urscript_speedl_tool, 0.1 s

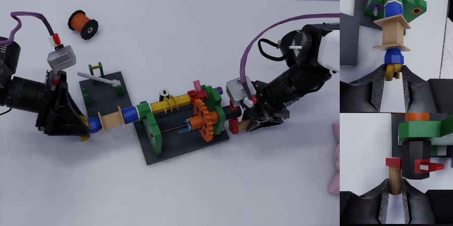R 200 652 327, -60 77 -21, -33 0 94, 17. L -137 616 297, 91 41 0, 26 -57 -78, 25. Camera 706, 5 88 47, 100 -5 0

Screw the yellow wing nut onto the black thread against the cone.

speedl(in_tool([0.006, -0.005, -0.004, 0.00, 0.00, 0.00]), a=5) # right
rq_move(255) # right
speedl(in_tool([0.001, 0.001, 0.006, 0.00, 0.00, 0.00]), a=5) # left
rq_move(255) # left
